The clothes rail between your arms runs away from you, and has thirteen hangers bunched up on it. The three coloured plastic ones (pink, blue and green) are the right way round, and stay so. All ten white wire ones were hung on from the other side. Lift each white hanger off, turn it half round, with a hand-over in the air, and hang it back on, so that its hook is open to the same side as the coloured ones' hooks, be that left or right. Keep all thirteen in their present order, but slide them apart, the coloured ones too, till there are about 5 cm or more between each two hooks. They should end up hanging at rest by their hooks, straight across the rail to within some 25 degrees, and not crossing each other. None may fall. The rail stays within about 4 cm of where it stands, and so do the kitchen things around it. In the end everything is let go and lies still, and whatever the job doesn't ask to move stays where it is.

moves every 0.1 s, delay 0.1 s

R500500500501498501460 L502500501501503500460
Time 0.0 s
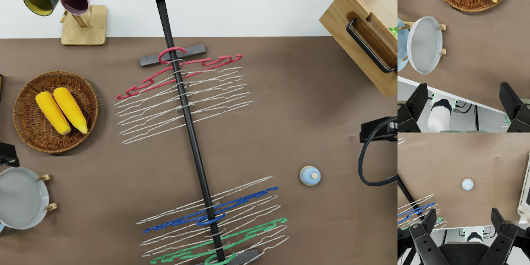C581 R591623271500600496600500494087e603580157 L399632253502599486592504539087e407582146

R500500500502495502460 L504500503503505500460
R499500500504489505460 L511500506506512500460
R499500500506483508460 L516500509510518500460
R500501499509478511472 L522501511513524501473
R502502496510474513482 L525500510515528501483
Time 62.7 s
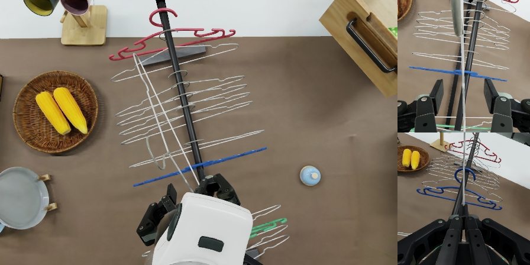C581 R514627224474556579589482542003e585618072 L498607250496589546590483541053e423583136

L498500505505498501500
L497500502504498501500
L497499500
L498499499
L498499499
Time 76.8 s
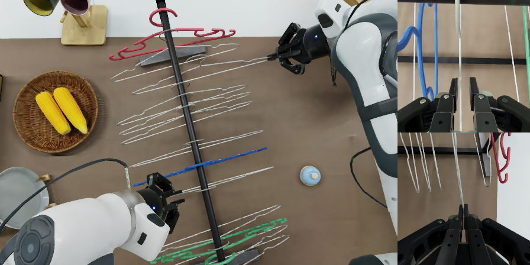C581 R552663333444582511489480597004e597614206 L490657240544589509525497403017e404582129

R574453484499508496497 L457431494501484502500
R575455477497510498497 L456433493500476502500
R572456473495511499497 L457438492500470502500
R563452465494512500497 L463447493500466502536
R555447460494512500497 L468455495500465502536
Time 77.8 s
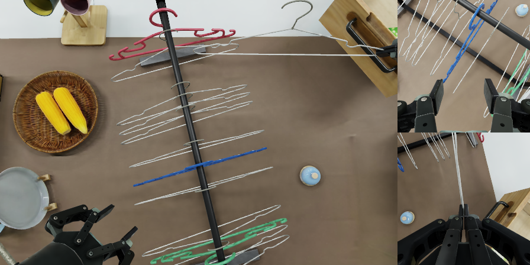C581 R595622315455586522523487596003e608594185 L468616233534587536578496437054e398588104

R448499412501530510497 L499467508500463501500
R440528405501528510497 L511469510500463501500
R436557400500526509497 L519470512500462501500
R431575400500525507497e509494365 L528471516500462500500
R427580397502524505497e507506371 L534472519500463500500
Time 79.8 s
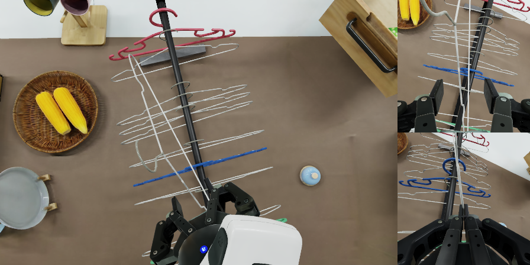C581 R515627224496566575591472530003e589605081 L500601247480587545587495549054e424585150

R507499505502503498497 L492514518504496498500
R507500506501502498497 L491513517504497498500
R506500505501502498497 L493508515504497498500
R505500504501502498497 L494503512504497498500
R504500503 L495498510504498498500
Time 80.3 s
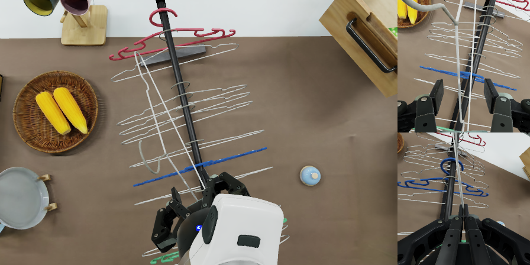C581 R516627224498565576592471527003e587607080 L499608250480587545587494550054e424584148

R502500502 L496496509504498498500
L496496509504498498500
L496496509504498498500
L497497508503498498500
L498498505
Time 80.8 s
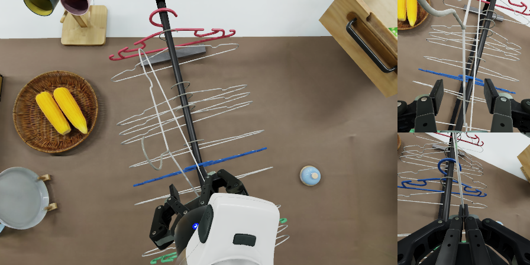C581 R517627225500565576592470526003e587607080 L498607251480586547586492550054e424584146

L500499502
hold
hold
hold
hold
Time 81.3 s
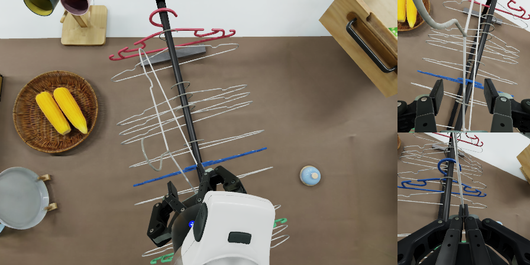C581 R517627225500565576592470526003e586607080 L498607252481586548586491551054e424584146

hold
hold
L501499500500501499476
L502497500500502499476
L500497501500502499460
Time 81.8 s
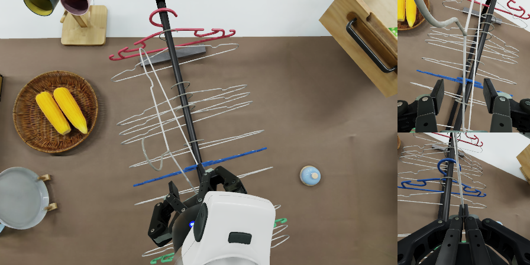C581 R517627225500565576592470526003e586607080 L498607252481586548585490551044e424584146

L498497501500502500464
L497498501500502501470
L497499501500502501483
L497499501
L497499501
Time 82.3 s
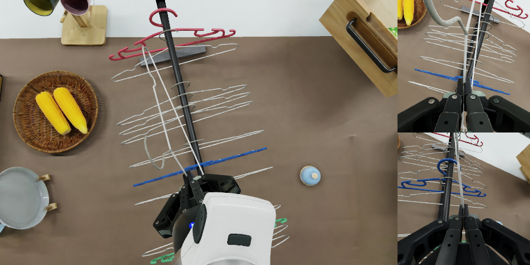C581 R517627225500565576592470526003e586607080 L499606252483586548585489551003e424584145

L497499501
L497499501
L497499501
L497499501
L498498501
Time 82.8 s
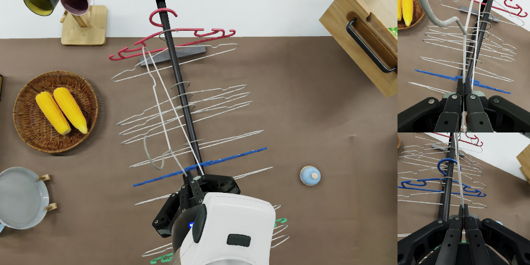C581 R517627225500565576592470526003e586607080 L499606252483586548586489549003e424583144

R500500500500500500517 L498499501
R501500500500500500517 L498499501
R501500500500500500516 L498499501
R501500500500500500505
L503500498
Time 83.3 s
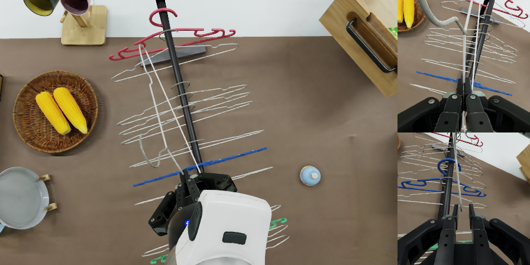C581 R517627225500565576592470526020e586607080 L497606252483586548586490549003e424583144

L503501498
L503501498
L503501498
L503501499
L503501499
L503501499
R500495494 L499498506
R500489488 L495496513
R501484481500499500500 L485495521499501500497
R501481476500497500500 L475495527499502500497
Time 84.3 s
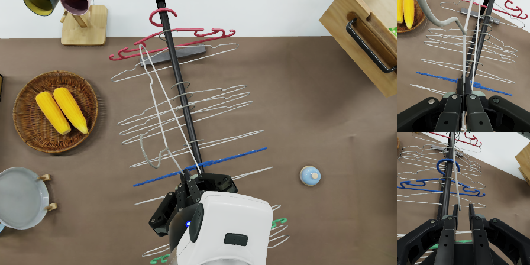C581 R518626224500564577592470525020e587608079 L497606253482586549587490549003e424583144

R512486483498489501500 L454497528497511503497
R524493493496482502500 L439500526496519505497
R538502504494474503508 L427503518496525507497
R544509511493468504508 L422504508498528509497
R544515514493464505508 L424505502499529510497
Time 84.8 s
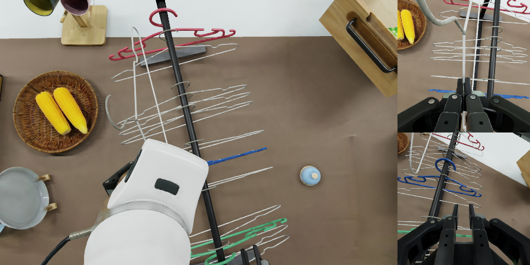C581 R527619221489565575588471538024e599608077 L480607263488588546595496531003e422583139

R541518514493463505500 L428507499500531510497
R537518514493462505500 L436510502500532510497
R535517515494462505500 L442513506500533509497
R533515515495463505500 L449517512500533508497
R533515514494463504500 L455519516501534507497
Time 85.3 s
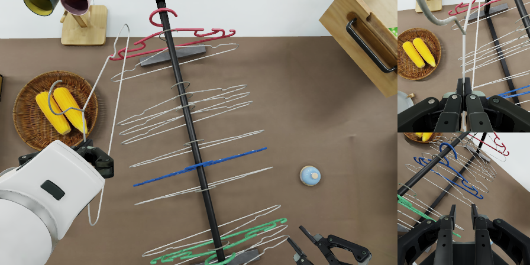C581 R550623228453569555562482576028e629603087 L450608266495588547599512489003e419583125

R531517512494463504500 L460521518501535506497
R529515513494463504500 L464522518501535505497
R527520514495464504500 L466524517500535503497
R526526517495464504500 L468525516500535502497
R526535518495464503500 L470532517500536500497
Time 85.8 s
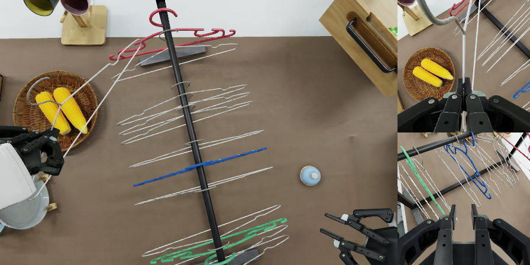C581 R565630231433569527529490595028e645601100 L434615272507588547586518453003e414582125

R526542520494465503500 L472538519500536499497
R527551522494465502500 L488549529500533499497
R528559523495465501500e503475589 L504559539501531499497
R525566522496469500500e496478586 L527561552501526499497
R522571521497473499500 L541560561500522499497
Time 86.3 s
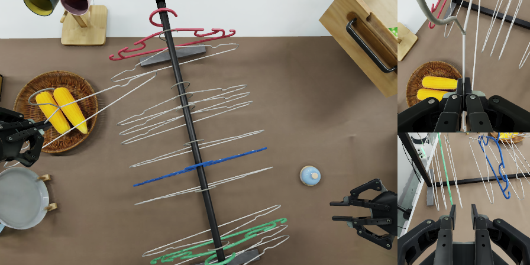C581 R577648234423563491487498599028e653596122 L424630279524588540560519422003e409582134

R505563513499481497500 L553548567500519499497
R491553506500488496500 L560536572500518498497
R478540499501493495500 L562526571500515498497
R470534497502496496500 L563522567500512498497
R470530497503498497500 L562520560500509498497
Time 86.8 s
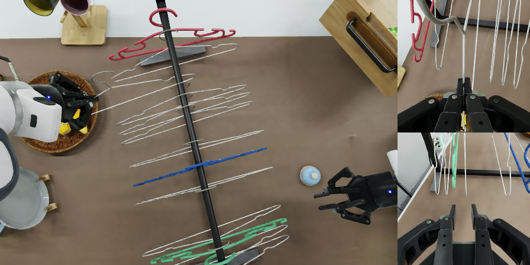C581 R577668236426562474468502595028e652593141 L442648299532589533542518411003e411585157

R472527497503499498500 L560520553501507498497
R475524498503500498500 L552519544501505499497
R477522499 L544517536
R477521500 L535514528
R477522500 L528512523
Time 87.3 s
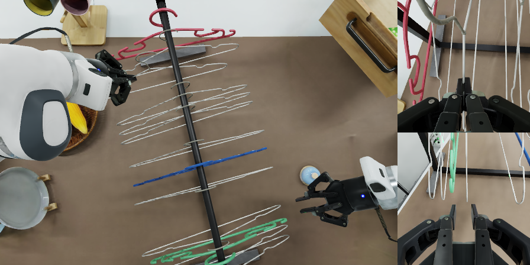C581 R569676233427563474467501594028e651592143 L461655314537588531535518408003e415593175

R479520501 L519508517
R482518501 L511505513
R485516502 L506503509
R487515503 L504503507
R487515503 L504503506
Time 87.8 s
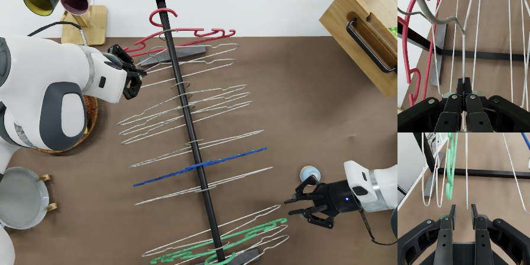C581 R563680231427563474467501594028e650592145 L466656318537587531534519408003e417596180

R487515503 L504504505
R487516503 L504504504
R488516503 L504503503
R491513504 L502502502
R494511505
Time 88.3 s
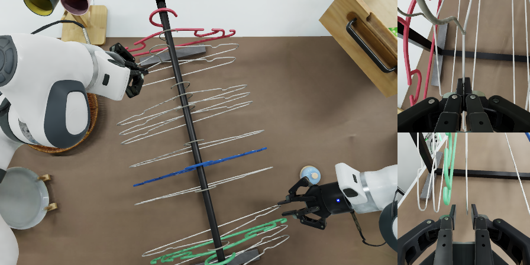C581 R559683229427564474467501594028e649591146 L466657319536588532535519408003e417597181

R496509506
R496508506 L499499498
R496508506 L499499498
R496508506 L499500498
R497507504 L499500498
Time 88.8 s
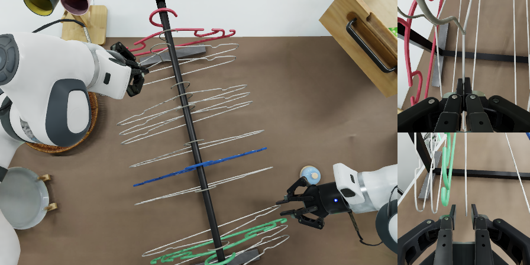C581 R559684230427564474467501595028e648591147 L467657320536588532535519408003e417597182

R498505503 L499500498
R500503501 L499500498
R501501501 L499500498
L499500498
R500498500 L499500498
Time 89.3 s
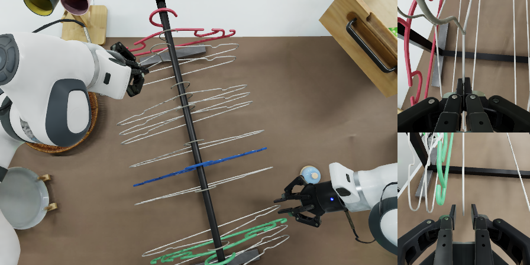C581 R558686231428565475467500594028e647590148 L467657320536588532535519408003e417597182

R500498500 L499500498
R500497500
R500497500
R500498500
R500497500
R500498500
R500498500500500501472 L505502500501500498497
R500498500500500501472 L511505501501500497497
R500498500500500501473 L515509502502500497497
R500499500500500500489 L519513504502500496497
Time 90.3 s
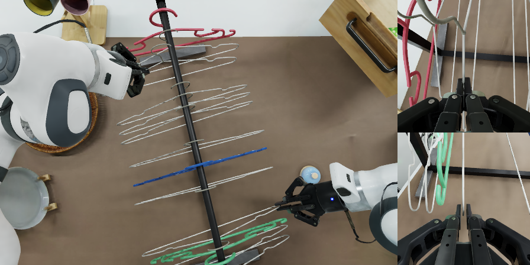C581 R558686231428565475467500594007e647590148 L467658319537588531535518408003e418597182

L518516506502500497497
L517518507502499497497
L514519508502499497497
L512519508502499497497
R501495500 L510518507502499497497
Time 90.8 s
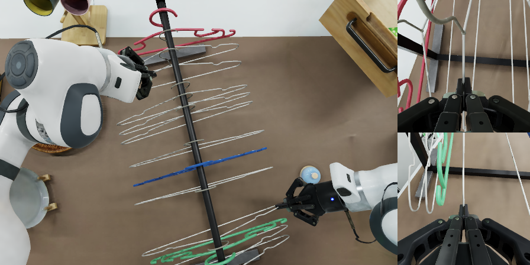C581 R558685231428565475467499594003e647590148 L471662319537588531534518408003e418598183

R502491500 L508517507502499497497
R503487500 L508512506502499497497
R503484499 L507508506502499497497
R503482497 L507505505502499497497
R503482496 L507503505502499497497
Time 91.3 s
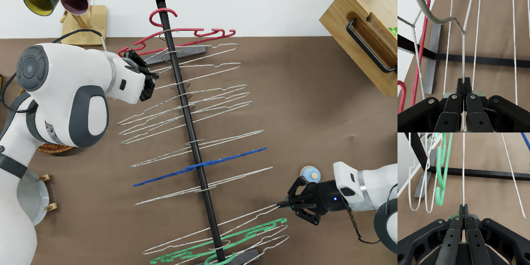C581 R558683232427565477468497595003e647591147 L472666320537588531534518408003e419599184

R502486495497500499497 L507503505502499497497
R502491495497499499497 L507503505502499497497
R502495495497499499497 L506503504502499497497
R502497494497499498497 L504503503
R502498495497499498497 L502502502
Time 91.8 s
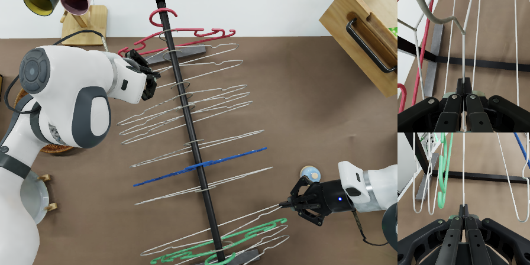C581 R559679232426564477468497595003e648591145 L473667321539586532536518409003e419599184

R502498495497499498497
R502498496
R501499497
hold
hold
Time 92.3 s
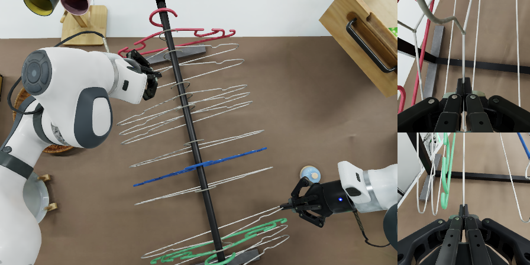C581 R559679231428564475467500594003e648591145 L473667321539586533536518409003e419600184

hold
hold
hold
R504496502 L499499500500500500514
R509492503 L499499500500500500514
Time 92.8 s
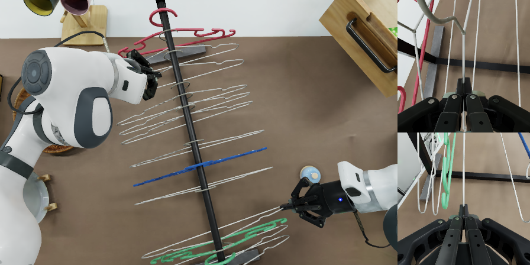C581 R559679231428565475467500594003e648591144 L473667321539586533536519409003e419600184

R515488506 L499499500500500500514
R520484507
R528482511 L496493497
R534480513 L493486494
R544478518 L488475490
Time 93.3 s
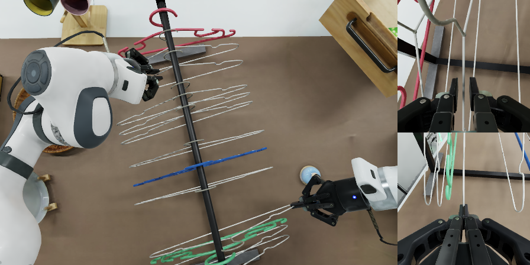C581 R566674233428565475467500594003e649591143 L473667321539586533536519409017e419599184

R553477522 L483466485
R563474528 L478457476
R570473532 L474450469
R573470533 L472444456496495500500
R573467533502497501497 L471441445496490499500
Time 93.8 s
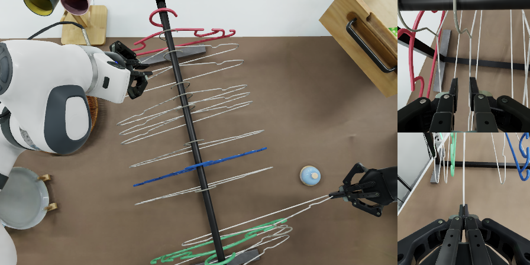C581 R590665241428565476469502595003e651593142 L468651318540585536537521409017e417594177

R568458525503498501497 L473442433494481497500
R564449517503500501497 L474445425493474495500
R544436513503506501498 L475451422493470494537
R526426512503512501497 L475458422493467495537
R499429516502521500498 L477464424493465495535
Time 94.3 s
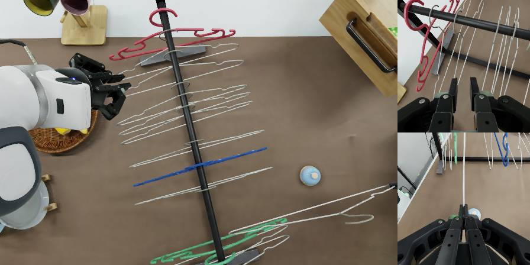C581 R616648248426564479474501597003e653594144 L462626299537583542559514420025e413585155

R479435519501527500497e474483467 L481468427493465495522
R461453514501530499497e469483453 L487471431493465495510
R449472510500533499498 L490472435493464495500
R433490501501533501497 L500474441494464495500
R421501494503534503497 L508475446495463495500
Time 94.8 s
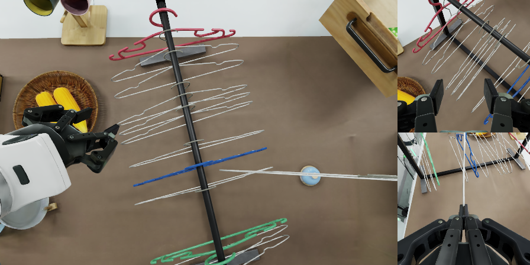C581 R606623251426566510512499599003e646591126 L460609272526583550588501453054e412582128

R412506489505532504497 L520477452495463495500
R409508484507530505497 L528478456495463495500
R409509480508528505497 L536478461495462494500
R412511478508528505497 L541475466496462494500
R416513475507527504498 L547472470496462494500
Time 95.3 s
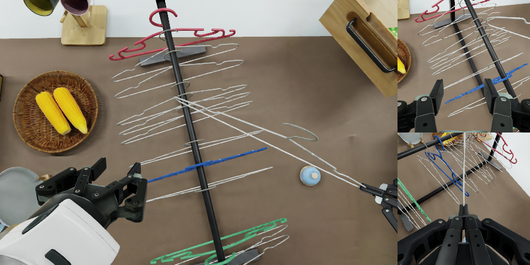C581 R571622246435564541548493587003e635594103 L476601253511584553599491493054e416583119

R420515473507528503497 L551471473496462494500
R424515473506528501497 L552471479496464493500
R427515474506528500497 L553471485497466493500
R429514475505527500497 L536483501497474493500
R431512477505527500497 L522494514498482493500
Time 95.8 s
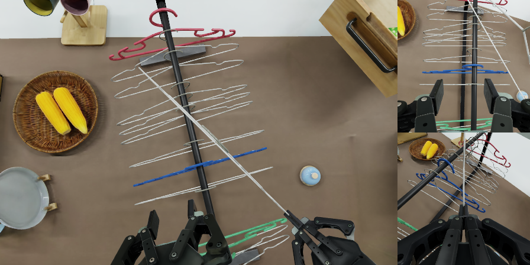C581 R540624234450560562571487569003e623598090 L496594239496585552595487529053e423583124

R438509480505524500497 L505508527498488494500
R444505482505522499497 L495518531499491496500
R460499489505517500497 L493519528500494498500
R472496493503512500497 L495518525502495499500
R488495498501507501497 L495516521503495499500
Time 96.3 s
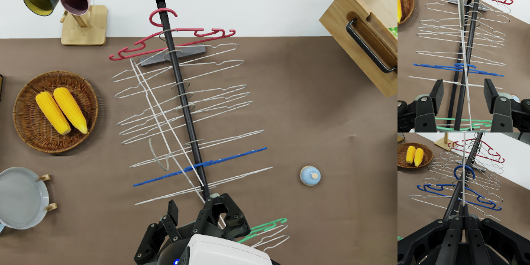C581 R516628224471557577586482547003e601606078 L500600245495588547591484539053e424583134

R496494501500504501497 L494515520504495500500
R500495503 L493514519504495500500
R501496504 L492513519504496500500
R500497504 L493507517504496500500
R500497504 L492501514504496500500
